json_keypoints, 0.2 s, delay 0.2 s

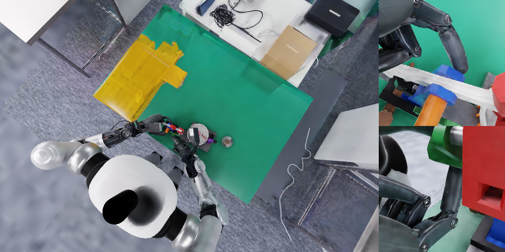R 297 41 135, -16 98 11, 22 15 -97, 20, tips 70 131 58, 54 126 141, 33 96 74, 11 104 76, -12 113 68. L 317 95 145, 14 -86 -49, -99 -7 -15, 54, tips 53 -120 101, 1 -150 153, -10 -96 73, -31 -98 75, -50 -97 68. Camera 291 -68 1117, 11 7 -99, 59 -80 1
{"right": {"points": [316.1, -76.1, 121.8, 292.2, 38.6, 154.4, 300.8, 44.4, 116.2], "thumb": [70.3, 131.1, 57.7], "index": [54.0, 126.4, 141.3], "middle": [32.8, 95.6, 73.8], "ring": [10.8, 104.2, 76.1], "little": [-11.5, 113.4, 67.5]}, "left": {"points": [300.4, 199.0, 203.2, 280.4, 92.7, 139.4, 353.2, 98.2, 150.1], "thumb": [53.5, -120.4, 101.2], "index": [1.4, -150.3, 153.1], "middle": [-10.2, -96.0, 73.3], "ring": [-30.9, -97.5, 74.8], "little": [-50.0, -97.1, 68.3]}}

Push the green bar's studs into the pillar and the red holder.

{"right": {"points": [320.5, -74.9, 122.0, 297.5, 40.4, 150.3, 304.1, 45.0, 121.0], "thumb": [71.0, 130.9, 58.2], "index": [54.0, 126.6, 141.4]}, "left": {"points": [300.3, 199.2, 203.2, 284.7, 93.2, 140.1, 348.8, 98.0, 149.5], "thumb": [53.6, -120.3, 101.5], "middle": [-10.2, -96.0, 73.4]}}
